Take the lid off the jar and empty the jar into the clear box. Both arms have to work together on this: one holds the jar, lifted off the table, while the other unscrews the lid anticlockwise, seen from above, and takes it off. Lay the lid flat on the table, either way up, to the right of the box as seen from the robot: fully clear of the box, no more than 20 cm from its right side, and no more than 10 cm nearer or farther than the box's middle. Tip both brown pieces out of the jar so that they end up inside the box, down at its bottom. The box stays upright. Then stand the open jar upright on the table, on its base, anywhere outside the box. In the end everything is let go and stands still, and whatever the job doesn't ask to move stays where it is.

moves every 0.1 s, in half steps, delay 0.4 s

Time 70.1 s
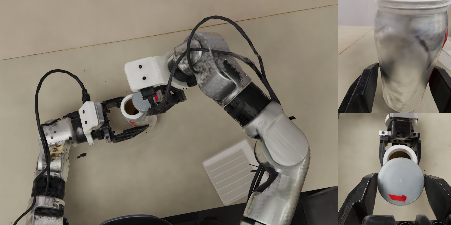C574 R489707315445582481468500595050e542672286 L488726316596500528528503404050e444717258

R565512476498524502490 L530502493526498516490
R568514479498524502490 L532502493526498516490
R566518478500524502490 L532500493528500517490
R566520480500524502490 L532500493528500517490
R568524479500524502490 L532502493527498519490
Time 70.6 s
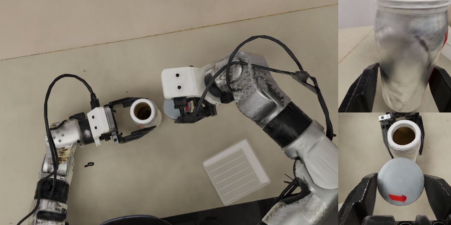C574 R504707312443582493487500599050e555670278 L491727315595504530529517406050e445718257

R566524480500524502490 L534500491527498519490
R568526481502524502490 L534500491528498517490
R568530481500524502490 L534500491528500517490
R568536483500524502490 L534500493528500517490
R566540482500522502490 L534500493530500517490
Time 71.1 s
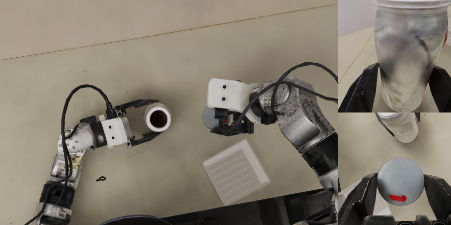C574 R521711309442581505510501599050e565669265 L496727315593510534528537412050e445720255

R569542485500524500490 L532500491528498517490
R573546489500526500490 L532502491528498517490
R573550489498528500490 L532500491528498517490
R573554489498528500490 L534502493528498517490
R571560489498526500490 L534502493527498519490
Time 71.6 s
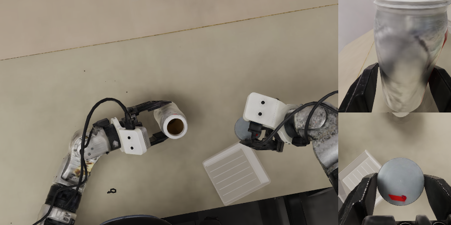C574 R536718305444581516528500596050e568666255 L502727314591514539525557422050e446721254

R567566489500526500490 L535502494529498519490
R555560489500522500490 L532500493526498516490
R544560489498518498490 L534500491528496517490
R534558489498514498490 L534500493528496517490
R528554488496512497490 L532500493526498516490
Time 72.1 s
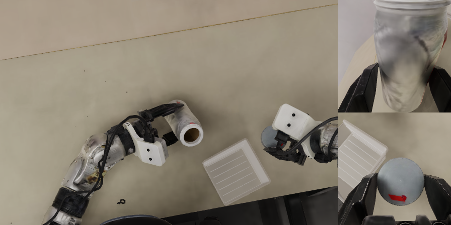C574 R549728303447581526545501589050e569666253 L508727314588517544518574435050e448722253

R524546488498510498490 L532500493528498517490
R520540489496508497490 L532498493528498517490
R516536486496506497490 L530498493526498514490
R516524488497504495490 L525500494522498514490
R514516488497504495490 L523498494520498511490
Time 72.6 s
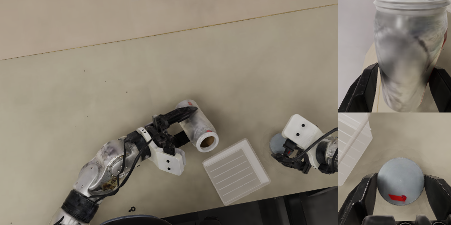C574 R555739303449580532554501584050e569672256 L513728313585519550510586451050e450722253

R514512488497502495490 L525498494518498511490
R512512486494502497490 L519496493515500507490
R512512486494502497490 L519498493515500507490
R513512484494502497490 L519496493515500507490
R510508489 L519498495513498508490
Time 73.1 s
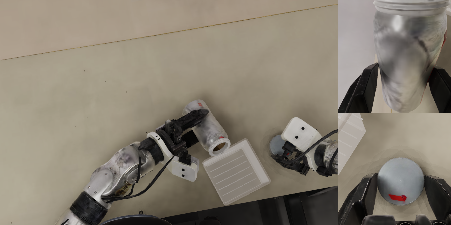C574 R556743303450580534555500583050e569675257 L518728313582519555502594466050e452723253

R505504493 L513496494510500504490
R503502496 L509494495506500501490
L507496495
L507496495
L507496495
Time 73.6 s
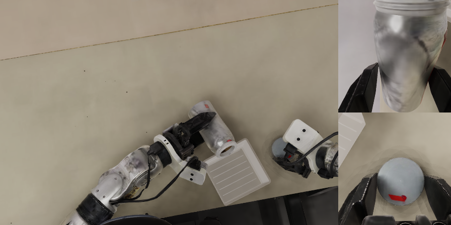C574 R557744302451581533556500583050e570675257 L521728312580518557497596474050e453723252

L505496497
L505498497
hold
hold
hold
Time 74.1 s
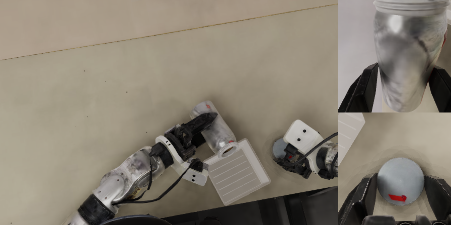C574 R557745301451581533556500583050e570675257 L521728312580518558496597476050e454723252

hold
R500500500500500500517 L502494498509502509490
R500500500500500500517 L507490497516506517490
R500500500500500500515 L509488493524508526490
L511486494529508531490
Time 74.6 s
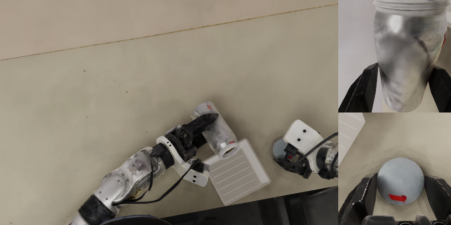C574 R557745301451581533556500583050e570675257 L522728312580517558497597476050e454723252

R500492498 L511484494531508533490
R502486498 L511482494533508534490
R500474498500498502500 L509482493533508532490
R496464499499494504500 L509482491536508530490
R496452499503488507505 L509480491536510530490
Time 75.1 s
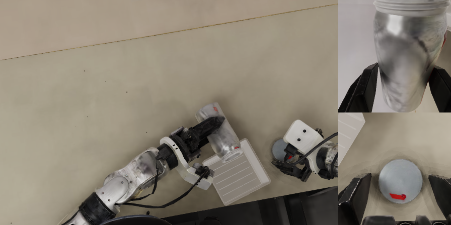C574 R557745301452581533556500583065e570674257 L524725310580521556482598490050e453722254

R494446497505482509505 L509480491536508528490
R492440497506474511505 L511482492536510528490
R494438499508468513500 L512484490536510528490
R502440500510464512500 L510484489538508530490
R502440500510464512500 L510486489538508530490
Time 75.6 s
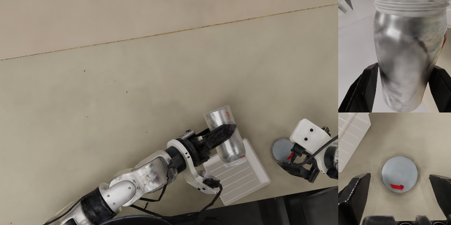C574 R559738300450581530553501585068e570671255 L527721308579524556461591517050e453719258

R500448502510466512500 L510486489538508528490
R500454502508472511500 L508488489538508528490
R501466504507480509500 L506488487539508524490
R501470506507484507500 L506488487541506525490
R501482508505492505500 L506490487541506523490
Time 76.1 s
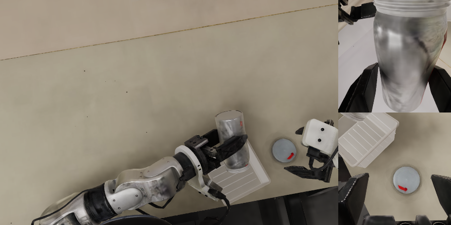C574 R558727297436575518530503595071e569670254 L530718304579525555447573543050e453716262

R501488508506498503500 L506490487539506521490
R501492508 L503492494528502515490e494474523
R499494508 L498494498526500512490e494470525
R501494508 L498494498525500510490
R501494508 L499496494523502510490
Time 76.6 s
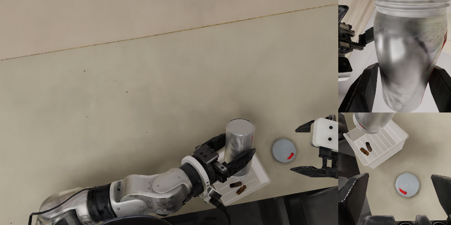C574 R558721296430571510516503599071e569671256 L533716299580524556441548565050e453713266

R501496506 L498490498527500510490
R501498504 L498488500529500511490e502468523
R499498504 L498490502525498510490e502462525
L497492506515498505490
L494498511504494501490
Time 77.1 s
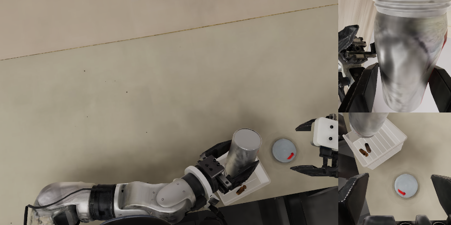C574 R558721297430570511516502599071e569671256 L534715295580521556440529575050e452709269

L495494515502494498490
L495490517502494498490
L495490517502494498490
L495492515
L496494512
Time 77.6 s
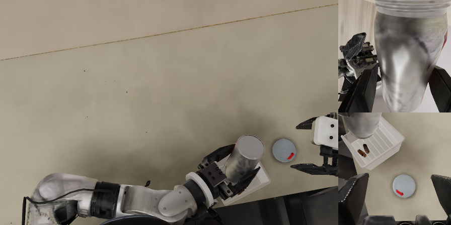C574 R558720297430570512517501599071e569671256 L535715293581519556441517579050e453704272

L497496506
L499498504
hold
hold
hold
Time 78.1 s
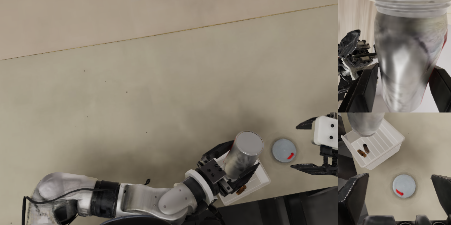C574 R558720297430570511517501599071e569671256 L534714295579519558439516578050e453704272

hold
L500498498480498485490
L500498498462494472490
L500500500429486448490
L500498500410482433490
L500498502397478423490e510556451
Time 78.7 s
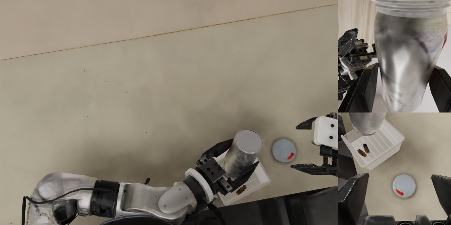C574 R558720297430570511517501599071e569672256 L534714295579518558439517577050e453705272

L499494504395478420490e517550448
L500496500393478420490
L500498498391480420490
L488498502419486438490
L475500506445490455490
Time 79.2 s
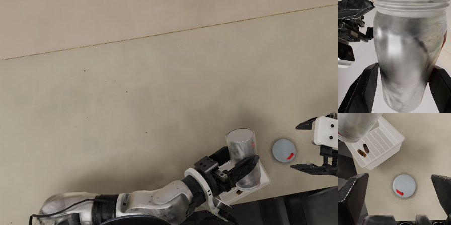C574 R558720297430570511517501599071e569672256 L534714295580518558452577542050e453715264

L468502507463494468490
L469504503465496468490
L469504501464498470490
L471504501465498468490
L471502501465498468490
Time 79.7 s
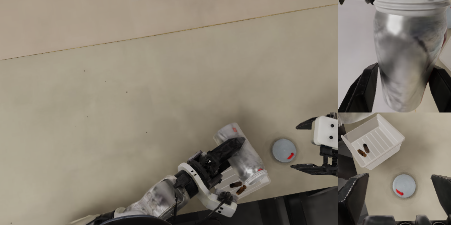C574 R558720297430570511517501599071e569672256 L531715298578517560495598479050e456723253

L471502501467496468490
L472502499467496468490
L472502499467498468490
L472504499467498468490
L474506500465498468490
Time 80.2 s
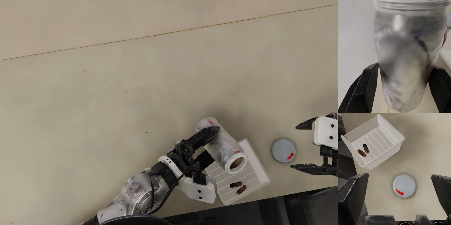C574 R558720297430570511517501599071e569672256 L522717302577516561518587455050e453725248

L476510500465498468490
L476512500465498468490
L478516500466498470490
L478518498465498468490
L478518500465498468490
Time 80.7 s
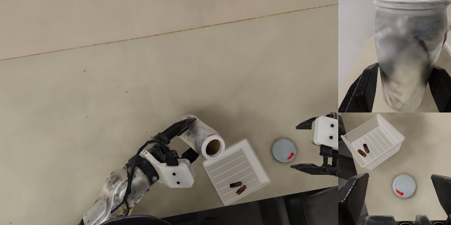C574 R558720297430570511517501599071e569672256 L513719305576515563539567437050e451726243

L478518500465498468490
L480518501467498468490
L480522499465498468490
L488530496468498473490
L497534493475500478490
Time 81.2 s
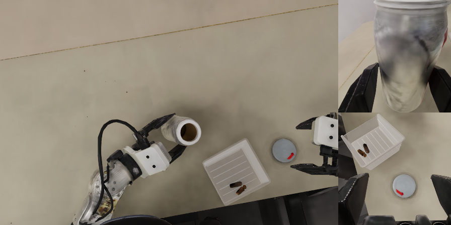C574 R558720297430570511517501599071e569672256 L505723308575515565556539426050e452727239

L506534491481502483490
L510522489488504486490
L514514486494506489490
L516512486497506491490
L519514485497506493490
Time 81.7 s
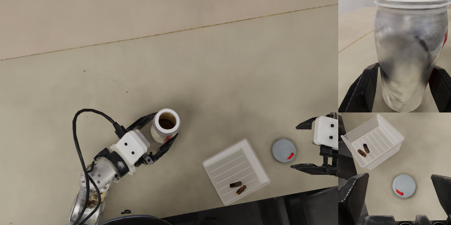C574 R558720297430570511517501599071e569672256 L498729311573517566565511425050e453728237

L521512485497506493490
L519512485497506493490
L518512487499506494490
L518508487499506494490
L520502487501506496490
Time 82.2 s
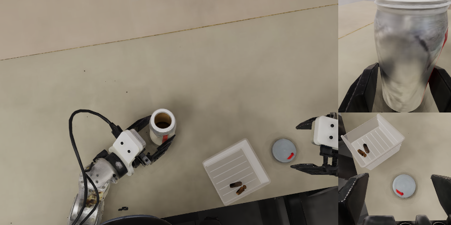C574 R558720297430570511517501599071e569672256 L498734311573517566566503425050e454728237

L519498485501506496490
L519496485500506498490
L519496485500508498490
L519496485500508498490
L516498488500506498490
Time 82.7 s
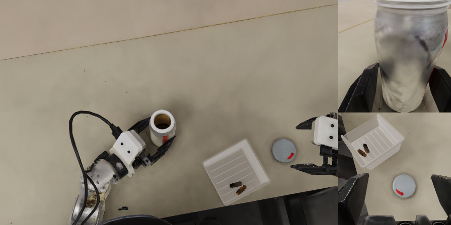C574 R558720297430570511517501599071e569672256 L498736311573516566567501426050e455728236

L511496492
L507498495
L502498498
hold
hold
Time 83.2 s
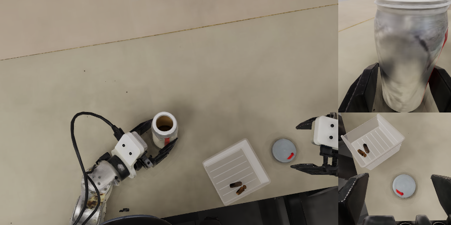C574 R558720297430570511517501599071e569672256 L499736310574516565566500425050e455728236

hold
L500500500500500500517
L500500500500500500517
L500500500500500500515
hold
hold
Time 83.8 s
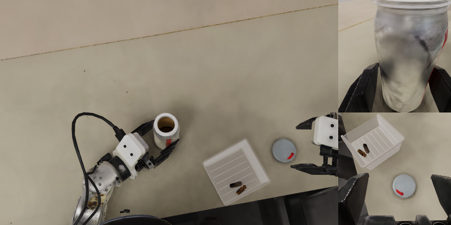C574 R558720297430570511517501599071e569672256 L500736310575516564565500424050e455728236

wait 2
L491496492500500500506
L482492485500500500506
L470482473500500500510
L464476470500500500507
L469478479
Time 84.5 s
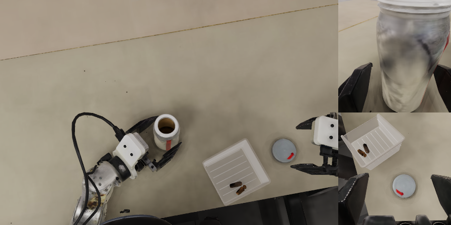C574 R558720297430570511517501599071e569672256 L499736309575516564565500424066e454728235

L469474479
L462470474
L462470474
L471470479
L484484489
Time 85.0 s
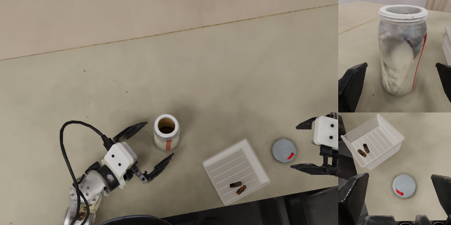C574 R558720297430570511517501599071e569672256 L494732304576515563564500423077e451728230

L489494494
L492502499
L494504499
L494506499
L494506499
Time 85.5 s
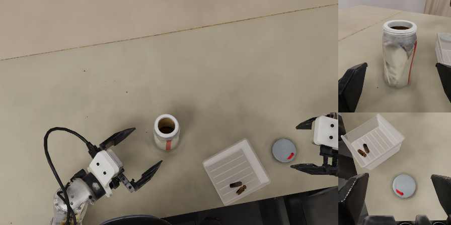C574 R558720297430570511517501599071e569672256 L489726300576515563564501423077e448727227

L496504501
hold
hold
hold
hold
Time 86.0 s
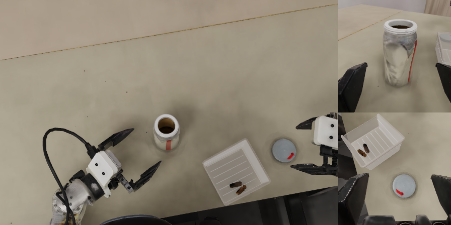C574 R558720297430570511517501599071e569672256 L489726299576515564564500423077e448727226

hold
hold
hold
hold
hold
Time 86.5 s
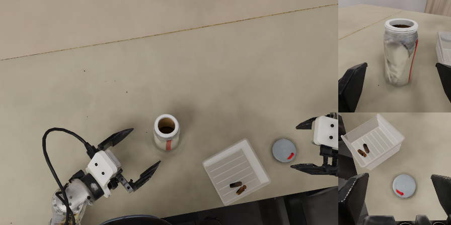C574 R558720297430570511517501599071e569672256 L489727299575515564565500424077e448727226

hold
hold
hold
hold
hold
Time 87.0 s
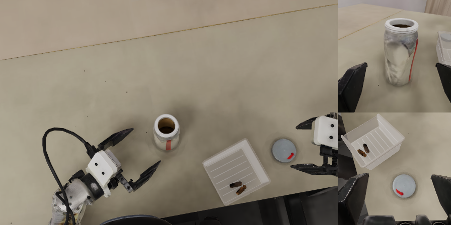C574 R558720297430570511517501599071e569672256 L489727300575515564565500424077e448727226

done
